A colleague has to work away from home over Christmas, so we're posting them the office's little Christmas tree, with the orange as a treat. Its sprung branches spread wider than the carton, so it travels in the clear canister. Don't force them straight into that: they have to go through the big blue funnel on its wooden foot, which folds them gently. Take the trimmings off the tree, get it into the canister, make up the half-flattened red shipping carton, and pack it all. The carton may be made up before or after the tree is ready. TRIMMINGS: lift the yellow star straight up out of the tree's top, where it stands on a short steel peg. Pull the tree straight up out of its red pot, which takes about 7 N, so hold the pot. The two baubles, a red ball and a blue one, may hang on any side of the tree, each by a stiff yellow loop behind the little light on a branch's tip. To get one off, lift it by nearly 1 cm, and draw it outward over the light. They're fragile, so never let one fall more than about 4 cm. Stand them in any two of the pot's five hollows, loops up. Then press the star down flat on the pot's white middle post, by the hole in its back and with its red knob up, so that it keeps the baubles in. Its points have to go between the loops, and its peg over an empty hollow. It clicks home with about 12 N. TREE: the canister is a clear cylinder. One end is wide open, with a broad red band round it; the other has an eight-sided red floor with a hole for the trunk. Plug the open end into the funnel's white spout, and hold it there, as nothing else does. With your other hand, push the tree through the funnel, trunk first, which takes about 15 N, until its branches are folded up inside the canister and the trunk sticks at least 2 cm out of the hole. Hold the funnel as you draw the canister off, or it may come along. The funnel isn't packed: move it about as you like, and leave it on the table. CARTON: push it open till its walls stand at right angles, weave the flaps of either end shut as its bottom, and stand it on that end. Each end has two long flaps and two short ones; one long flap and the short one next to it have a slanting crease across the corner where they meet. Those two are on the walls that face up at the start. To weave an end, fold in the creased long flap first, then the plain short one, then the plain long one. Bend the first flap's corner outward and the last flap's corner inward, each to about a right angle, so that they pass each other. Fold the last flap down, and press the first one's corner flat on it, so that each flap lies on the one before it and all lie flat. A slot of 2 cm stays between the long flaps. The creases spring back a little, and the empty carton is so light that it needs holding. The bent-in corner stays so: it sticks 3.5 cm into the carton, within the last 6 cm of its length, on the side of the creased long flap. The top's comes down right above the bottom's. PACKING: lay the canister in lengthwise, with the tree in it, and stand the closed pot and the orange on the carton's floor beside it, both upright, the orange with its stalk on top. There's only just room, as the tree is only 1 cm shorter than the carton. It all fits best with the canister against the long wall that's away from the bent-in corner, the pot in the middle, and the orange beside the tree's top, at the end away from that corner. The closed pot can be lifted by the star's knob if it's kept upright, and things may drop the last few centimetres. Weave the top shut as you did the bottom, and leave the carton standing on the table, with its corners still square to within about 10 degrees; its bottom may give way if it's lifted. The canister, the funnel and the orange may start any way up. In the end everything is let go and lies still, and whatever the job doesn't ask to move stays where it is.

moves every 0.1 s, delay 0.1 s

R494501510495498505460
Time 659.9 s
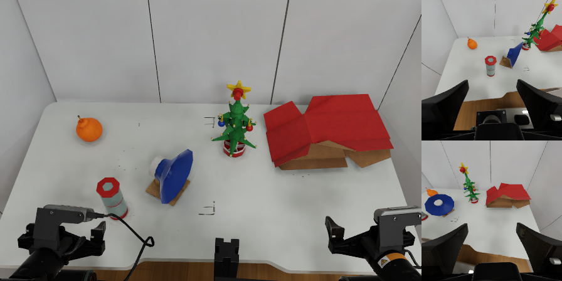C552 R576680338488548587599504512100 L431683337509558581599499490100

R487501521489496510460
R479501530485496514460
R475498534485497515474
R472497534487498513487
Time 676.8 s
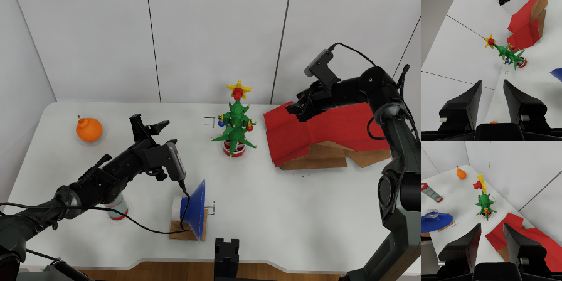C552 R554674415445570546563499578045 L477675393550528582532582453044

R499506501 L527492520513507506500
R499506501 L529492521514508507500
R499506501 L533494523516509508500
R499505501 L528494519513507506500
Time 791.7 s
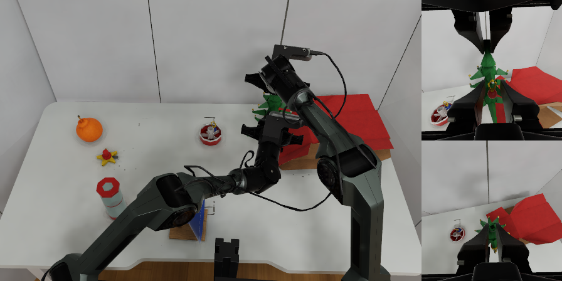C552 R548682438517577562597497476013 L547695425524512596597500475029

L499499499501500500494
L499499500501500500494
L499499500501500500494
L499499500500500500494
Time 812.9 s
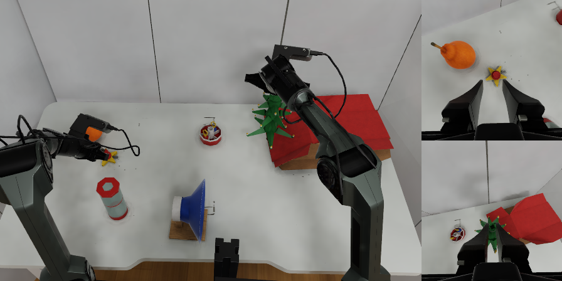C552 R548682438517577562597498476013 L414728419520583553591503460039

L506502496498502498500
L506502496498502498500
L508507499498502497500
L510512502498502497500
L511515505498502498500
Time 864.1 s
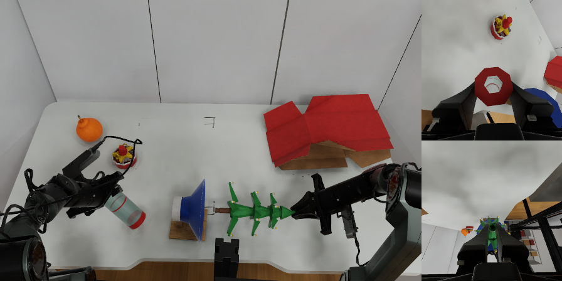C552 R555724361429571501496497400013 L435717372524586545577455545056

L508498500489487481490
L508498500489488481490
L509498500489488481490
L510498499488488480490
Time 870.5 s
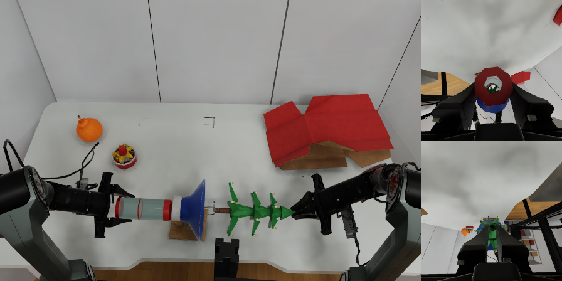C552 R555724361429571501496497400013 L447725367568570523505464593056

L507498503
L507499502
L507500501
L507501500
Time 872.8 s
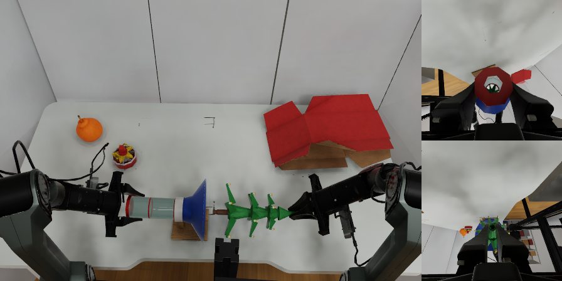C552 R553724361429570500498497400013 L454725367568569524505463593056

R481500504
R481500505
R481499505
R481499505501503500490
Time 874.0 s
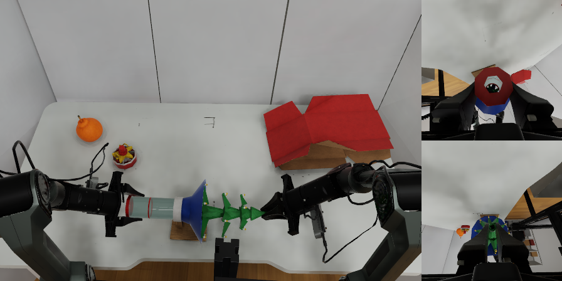C552 R535724361429571500497497400013 L454725367568570524505463593056

R482499506
R481498507
R481498507
R480498508
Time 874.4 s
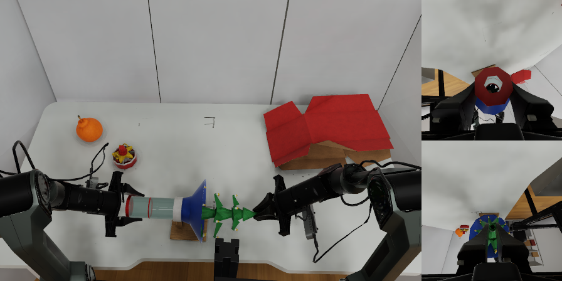C552 R530724361430571500497496400013 L454725367568570524505463593056

R480498508
R480497508
R479497507
R477497505
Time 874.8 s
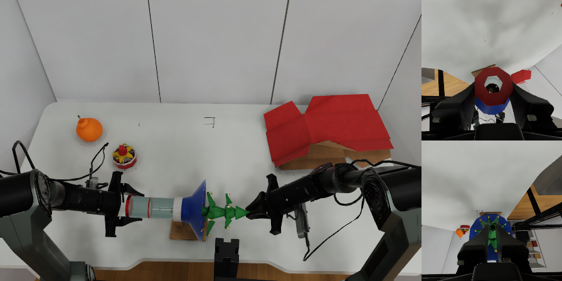C552 R526725362430572501495497400013 L454725367568570524505463593056

R475497504
R475496504
R476497504
R477498503
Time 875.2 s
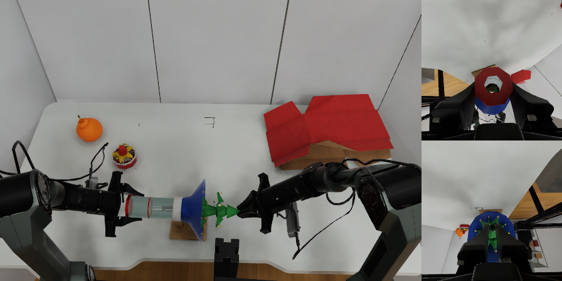C552 R520725363430572502494497400013 L454725367568570524505463593056

R476498503
R473497502 L502500499
R473497502 L502500499
R475497502 L502500499
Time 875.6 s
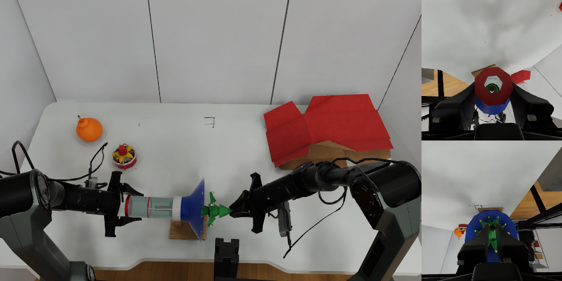C552 R514725363430572502494497400013 L453725367567570525504463593056

R476497503
R476496503
R481496503
R481496502
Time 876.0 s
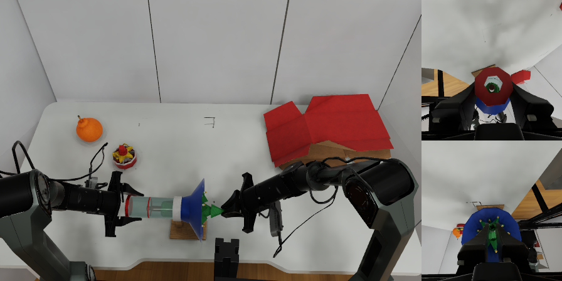C552 R509725364431572501494497400013 L453725367567570525504463593056

R482496502
R482496503
R485497502
R486497502
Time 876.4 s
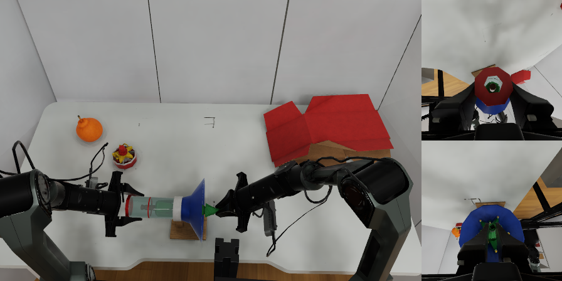C552 R506725364430572502494497400013 L454725367567570525504463593056

R485497501
R483497501
R483498502
R485498502
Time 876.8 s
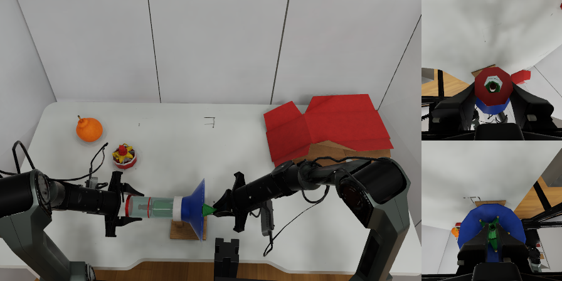C552 R504725364430572502494497400013 L454725367567570525504463593056

R488497501
R490497502
R491497502
R491497502
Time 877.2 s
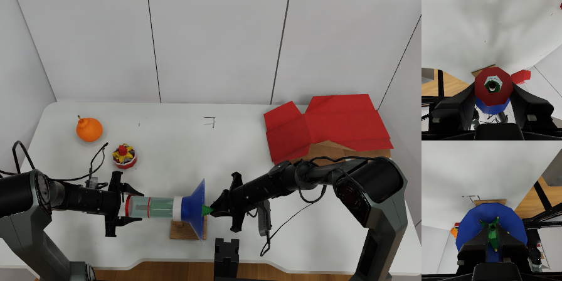C552 R503725364430572501494496400013 L454725367567570525504463593056

R492497501
R492497501
R492497502
R492497502
R492496502
R492496502
R492497502
R492497501
R488496502
R484495502
R482495502
R481495502
R481495503
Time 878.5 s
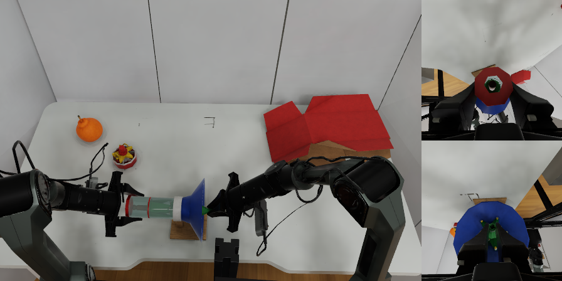C552 R500725364431572501494496400013 L454725367567570524504463593056

R480495503
R479495503
R480495503
R481495503
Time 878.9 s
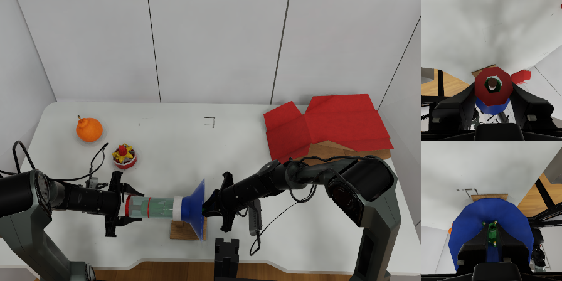C552 R496725364430572501494496400013 L454725367568570524504463593056

R483495503
R485496502
R485496502
R484496502503499501490
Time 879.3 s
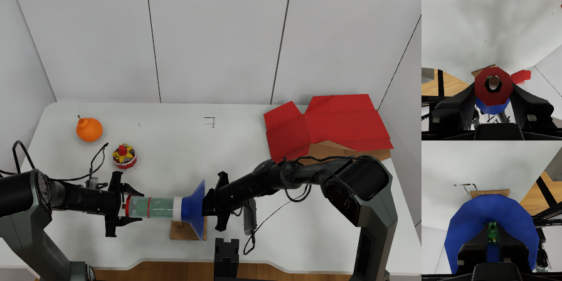C552 R493725364430572501494496400013 L454725367568570524504463593056

R484496503503499501490
R487496503
R490495503
R492495503
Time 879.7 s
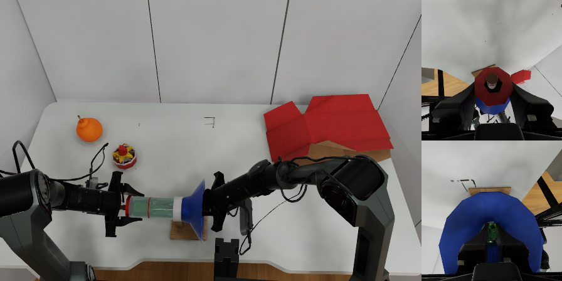C552 R491725364430572501495497400013 L454725367568570524505463593056

R492495503
R492495503
R493495503
R493495503
R493495503
R493495503
R493495503
R493495503
R494496503
R494496503
R495495503
R495495502
R495496502
R495496502
R495496502
R495496502
R495496502
R496496502
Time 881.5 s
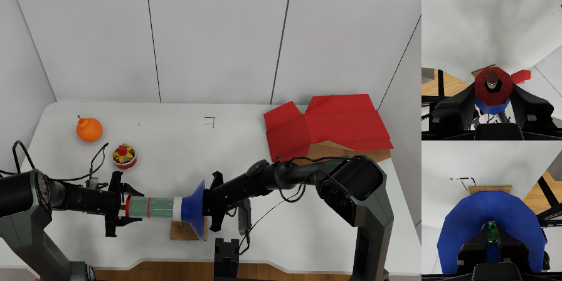C552 R490725364430572501495497400013 L454725367568570524505463593056

R497496502
R498497502
R498497502
R499497502
R499498502
R499497502
R499497502
R499497502
R499497502
R499497502
R499498502
R499498502
R499498501
R499498501
R500498501
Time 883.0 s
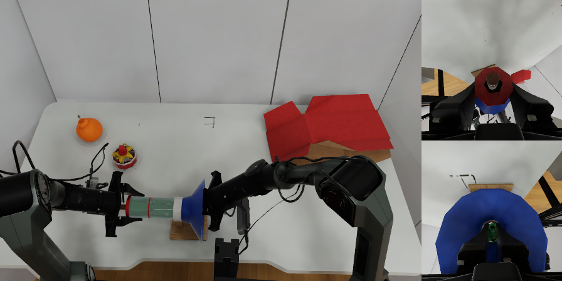C552 R489725365430572502495498400013 L454725367568569524505463593056

hold
hold
R500498501
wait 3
R500499501500500500514
R500499501500500500506
hold
R503503499
R503504499
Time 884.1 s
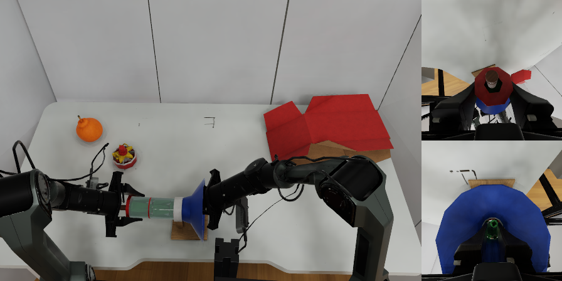C552 R488723365429571502495498400019 L454725367568569524505463593056

R503504499
R503504499
R511504499
R518504499
R525504498
R530506497
R538504496500499497522
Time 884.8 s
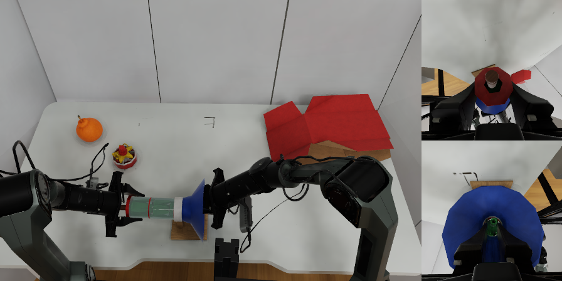C552 R491722365428570502496498400019 L454725367568569524505463593056

R545501495500498497522
R542500494501498497511
R535498491507492497500
R528495490512487496500
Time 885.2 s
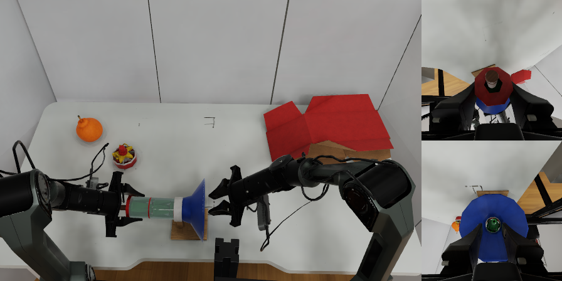C552 R502719365428569503496500400040 L454725367568569524505463593056

R521494490515484496500
R517495490516483495500
R514497490516483494500
R511498491516483494500
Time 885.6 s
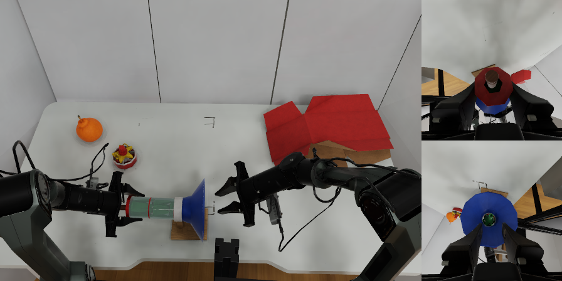C552 R507713363428569503512517402040 L454725367568569524505463593056

R509499493516482494500
R507498494516482495500
R505496496517482495500
R503495497517482495500
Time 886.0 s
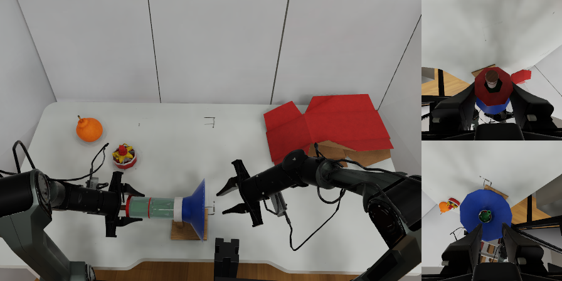C552 R508710362430571502530533411040 L454725367568569524505463593056

R502496499518482495500
R501496500518481495500
R500496501518481495500
R499496502518482495500
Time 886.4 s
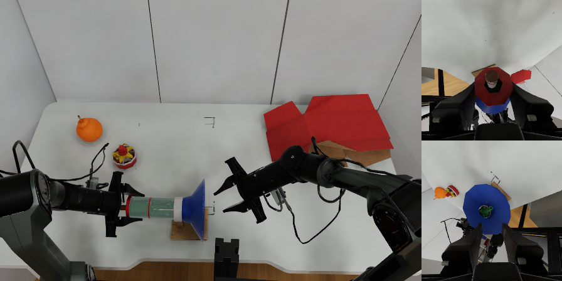C552 R507707361431573502546546424040 L454725367568569524505463593056

R498497503518482495500
R497498503518482494500
R496498504517481494500
R495498505517481494500
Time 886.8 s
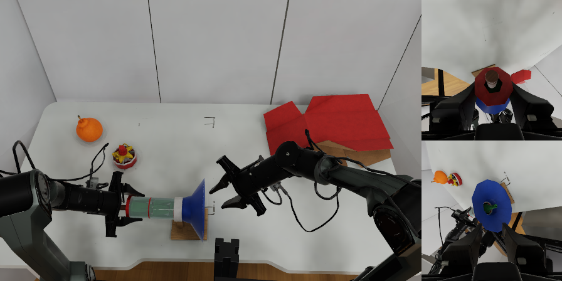C552 R505703362433574503562558447040 L454725367568569524505463593056

R493500505517481494500
R492503506517481494500
R490505507516482493500
R489506508516482493500
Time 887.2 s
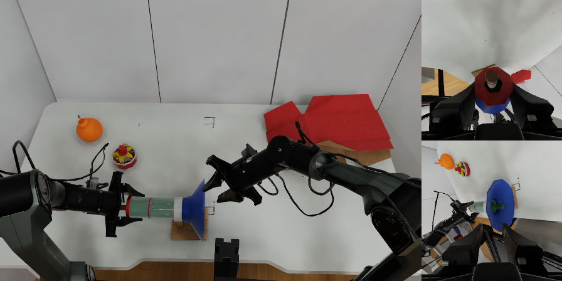C552 R501699363435576503572563472040 L454725367568569524505463593056

R488512507513485494500
R488517506511488495500
R493517504507493496500
R494518506505497497500
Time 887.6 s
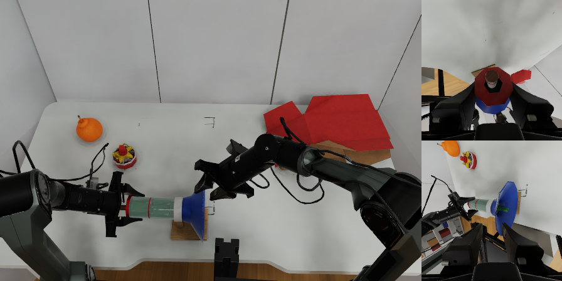C552 R497700364437578502577562490040 L454725367568569524505463593056

R495518508504499497500
R495518508503500498500
R497515507503500498500
R497514507503500498500
